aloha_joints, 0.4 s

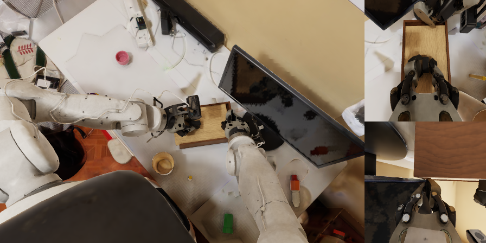R joints 6 -94 -52 -66 -153 -6 5, 516 123 87, 45 59 -67, -82 57 -4, 0. L joints 85 -40 -54 -115 50 12 -27, 396 179 89, 67 -38 -64, -49 -87 0, 17. Camera 200 -2 1041, 17 22 -96, 79 -61 0
[1.486, -0.693, -0.949, -2.000, 0.875, 0.204, -0.477, 0.14, 0.110, -1.636, -0.907, -1.155, -2.675, -0.108, 0.086, 0.00]

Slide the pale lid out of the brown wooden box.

[1.511, -0.672, -0.958, -2.015, 0.867, 0.207, -0.462, 0.08, 0.110, -1.636, -0.907, -1.154, -2.675, -0.109, 0.086, 0.00]
